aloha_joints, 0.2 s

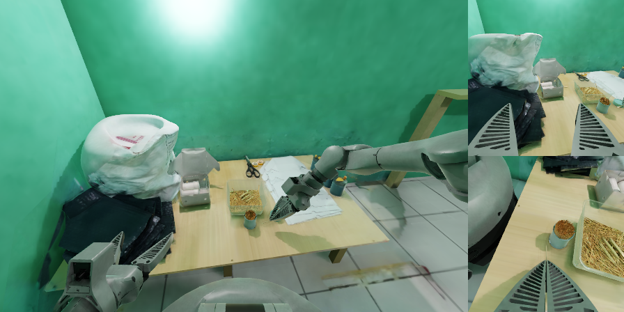R joints 35 -36 -131 -53 48 28 54, 540 -131 57, -6 55 -83, 94 30 13, 0. L joints 127 -3 -9 -163 -5 18 -7, 337 256 231, 93 -1 -37, -1 -100 0, 119. Base. Camera 37 27 678, 84 0 -54, 0 -100 0
[2.210, -0.054, -0.149, -2.845, -0.094, 0.313, -0.113, 0.99, 0.616, -0.628, -2.288, -0.923, 0.839, 0.493, 0.939, 0.00, 0.000, 0.000, 0.000]

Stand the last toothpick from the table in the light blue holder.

[2.210, -0.054, -0.149, -2.845, -0.094, 0.313, -0.113, 0.99, 0.655, -0.661, -2.310, -0.991, 0.762, 0.544, 0.863, 0.00, 0.000, 0.000, 0.000]
